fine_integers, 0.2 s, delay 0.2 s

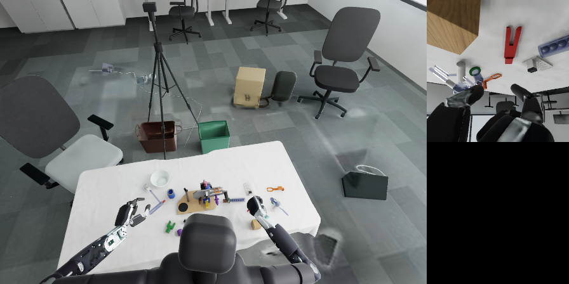R 376 -294 85, 57 -47 -67, 65 76 2, 40, tips 17 11 127, 21 79 147, 6 38 86, -11 34 83, -29 33 81. L 347 270 245, 72 -58 -39, 69 54 47, 26, tips -34 10 128, -33 69 145, -11 34 84, 6 36 82, 22 39 80. Camera -67 -34 1186, 63 -3 -78, -5 -100 0
37577,-29370,8468,8161,21884,-3396,3964,1699,1057,12701,2112,7884,14726,583,3839,8628,-1130,3433,8281,-2859,3268,8083,34670,26999,24464,11270,16192,-899,2629,-3435,1002,12848,-3323,6884,14454,-1150,3440,8439,608,3619,8227,2195,3854,7958

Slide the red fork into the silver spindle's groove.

38172,-27774,5201,8204,21871,-3392,3795,1699,1052,12701,2112,7889,14727,583,3839,8627,-1130,3433,8281,-2859,3268,8083,34671,26999,24459,11261,16200,-912,3404,-3435,1013,12848,-3300,6801,14443,-1150,3440,8439,608,3619,8227,2195,3854,7958
